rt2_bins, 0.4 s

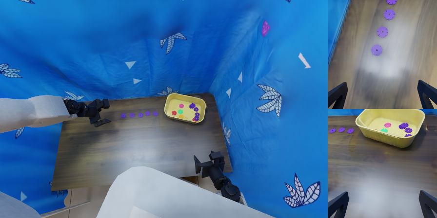R 298 -71 162, 64 51 -57, 56 -82 -11, 88. L 327 479 145, 36 -34 -87, -74 -67 -4, 89. Base. Head 20 66. Camera 137 78 968, 37 13 -92, 35 -94 0

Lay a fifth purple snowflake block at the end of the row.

0 128 128 128 128 128 128 0 126 127 127 127 129 128 0 128 128 128 128 128
